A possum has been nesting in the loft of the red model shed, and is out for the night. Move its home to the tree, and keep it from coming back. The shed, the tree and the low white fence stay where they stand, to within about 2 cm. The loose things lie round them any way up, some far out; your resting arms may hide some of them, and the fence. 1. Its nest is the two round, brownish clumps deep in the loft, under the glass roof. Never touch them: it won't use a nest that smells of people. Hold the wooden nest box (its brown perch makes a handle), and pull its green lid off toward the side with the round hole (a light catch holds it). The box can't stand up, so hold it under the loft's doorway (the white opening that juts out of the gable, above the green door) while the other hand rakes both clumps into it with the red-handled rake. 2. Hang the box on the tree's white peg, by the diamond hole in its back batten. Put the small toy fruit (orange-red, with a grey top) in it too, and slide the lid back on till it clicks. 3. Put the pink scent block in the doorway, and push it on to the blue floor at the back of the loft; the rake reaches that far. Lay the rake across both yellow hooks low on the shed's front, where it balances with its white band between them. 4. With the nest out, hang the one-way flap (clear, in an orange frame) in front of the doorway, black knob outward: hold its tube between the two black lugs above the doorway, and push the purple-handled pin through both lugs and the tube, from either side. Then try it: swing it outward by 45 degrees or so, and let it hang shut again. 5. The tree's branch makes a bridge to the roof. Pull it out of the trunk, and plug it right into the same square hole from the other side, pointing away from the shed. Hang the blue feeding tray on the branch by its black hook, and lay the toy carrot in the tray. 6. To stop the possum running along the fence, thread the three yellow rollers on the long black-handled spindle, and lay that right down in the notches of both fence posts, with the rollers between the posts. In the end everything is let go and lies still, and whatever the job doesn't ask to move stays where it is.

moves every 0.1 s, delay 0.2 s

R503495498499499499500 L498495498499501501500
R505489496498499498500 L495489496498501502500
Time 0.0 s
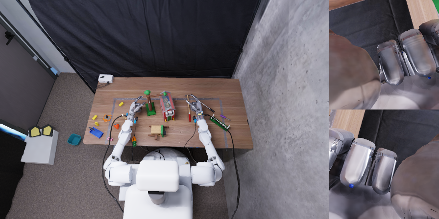C563 R547826440414493551457454422095e582801296 L452824436593488534476550583095e407801298

R512475491497497495490 L487475490497503504490
R516465486496495494490 L483465485495505506490
R520455483495495492488 L479456482495505509488
R520452482494494491493 L479453481494506509493
R520451481494494491489 L479452480494507509489
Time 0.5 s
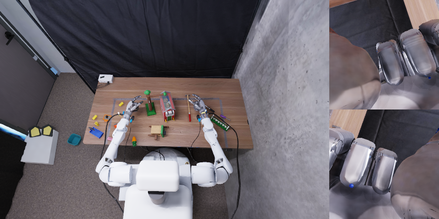C563 R553816436412502547458452423083e593794290 L447815432595496530477555580083e396796293

R520451482495494491492 L479452480494506510492
R520452481494493491489 L479453480494506510489
R521452482494494491492 L479453481494506510493
R513470490497497494500 L486471489497504506500
R504488497 L495488497500501503500
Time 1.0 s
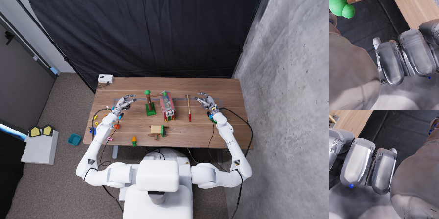C563 R563794427409520536459448425062e611775284 L436792422597513519477561576062e377777287

R499502498 L500503498
R499501499 L501502499
R499501499
hold
hold
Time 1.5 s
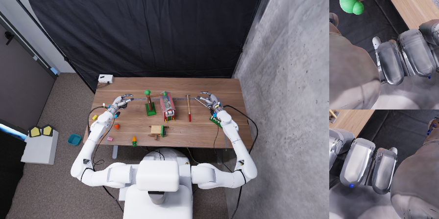C563 R565788425409524534458448425060e615768283 L434787421597517517476561575060e373771286

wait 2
L502503497501501502500
L504506495501503504500
L510513488503505509500
L515519484504507513500
L519524479504509514507
L520525478504509514507
L520525478504509515506
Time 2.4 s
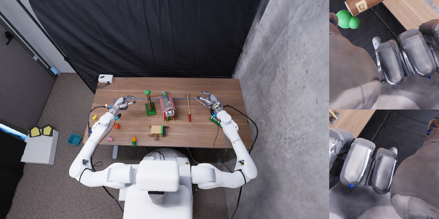C563 R565788425409524534459448425060e615768283 L438792416594531512473553581061e372768285

L520526478504510515500
L520525478504510515506e500501496
L520525477504509515505e501504496
L520523478504509514505
L520524478504509515500
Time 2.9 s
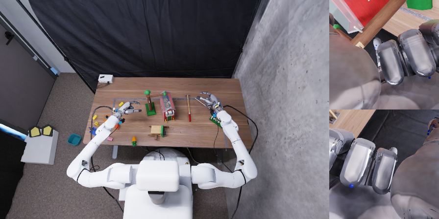C563 R565788425409524534459448425060e615768283 L447804406583556501474537589070e370765283

L520524478504509515506
L521523478504509515505e502506499
L520523478504509516505e504510499
L522521478504509514500
L522521478504510514505
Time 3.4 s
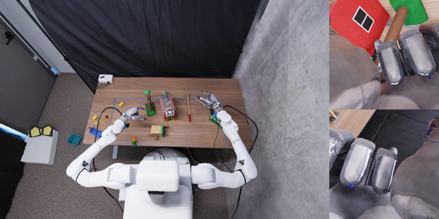C563 R565788425409524534459448425060e615768283 L455816396563578496480522595078e370765283

L521522478504510515505
L521522478505509515506e505512504
L522522478505509514500e507517503
L516513485501506507500
L514512487501505506500
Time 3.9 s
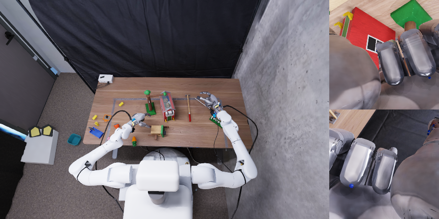C563 R565788425409524534459448425060e615768283 L464827386538593496491508599085e371767285

L511512490503505509500
L516514485502506508500
L511507491501504504500
L508506493500503504507
L506507494501502505507e506511500
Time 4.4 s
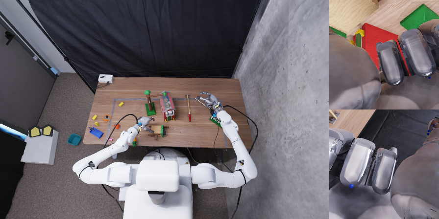C563 R565788425409524534459448425060e615768283 L470834380524597497500503600086e374772287

L509507493501503504500e506512499
L508506493501502503500
L506506493501502503500
L506505494500502502500
L506505495500502503500
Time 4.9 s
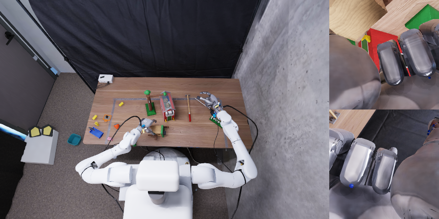C563 R565788425409524534459448425060e615768283 L472837377516599499504500600092e376776287

L505504496501502503500
L504502497
L502501498
hold
hold
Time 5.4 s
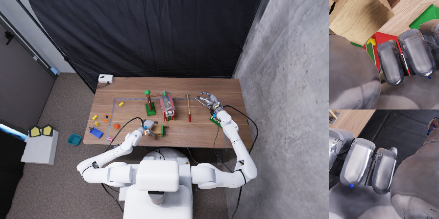C563 R565788425409524534459448425060e615768283 L474839375512599500506499600092e377778288

L503503501
L504505501
L507511502
L509514503
L508512502
L506510502
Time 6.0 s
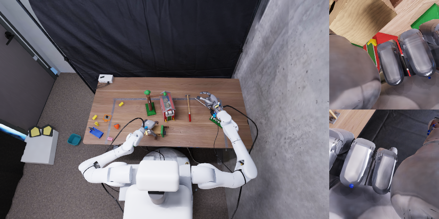C563 R565788425409524534459448425060e615768283 L476841376512599500506499600092e378780288

L505509503
L506509502
L505507502
L504504501
L503504501
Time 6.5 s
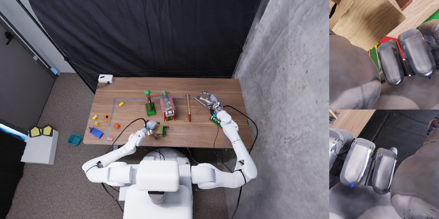C563 R565788425409524534459448425060e615768283 L479846377512599500506500600092e382784289

L504506502
L504507502
L503504501
L501501500
L501500500499500500460
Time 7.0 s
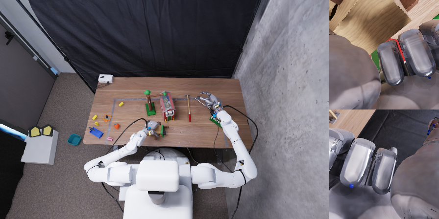C563 R565788425409524534459448425060e615768283 L480848377512599500506500600092e383786290

L500500501499500500460
L500500501500500500460
L500501500500500500460
L500501500500500500460
L500501500500500500460
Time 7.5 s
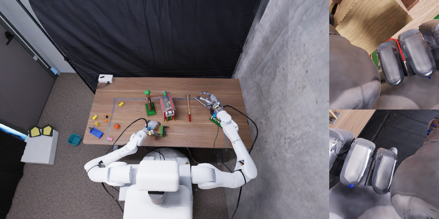C563 R565788425409524534459448425060e615768283 L481848377512599499506500600069e383786290

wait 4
R496500497502499499500 L500495500
R493501495504497498500 L500489500
R484503490508495495500 L500477501499501499490
R477505486512493493500 L499466504
R470507481513492493500 L495461511498503495490
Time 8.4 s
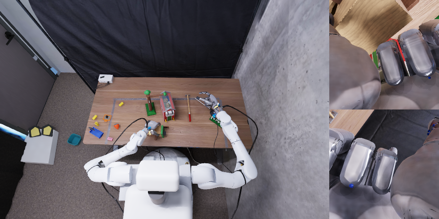C563 R563788424409525533459454421060e615769282 L481847376512599497507502600069e383785290

R469509480513491493500 L493463513494506491490
R469508480514491493500 L486465520494507491490
R471507481514492493500 L484466524493507491490
R472508482513492493500 L484468523492507490490
R472507483513492492500 L484468523492507490490
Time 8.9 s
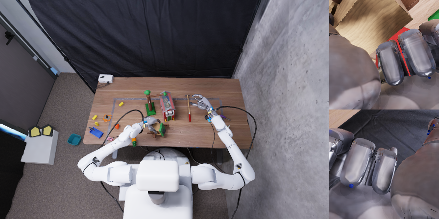C563 R548789415409532526467482407060e613773279 L480833377524595481518514597069e377776295

R471505483514492492495 L484469522492508490490
R471503483515492493495 L486469521492508489490
R472504484514492493500 L488469521491507489490
R472504485514492493500 L488470520490507489490
R472503484515491492500 L489471519490508488490
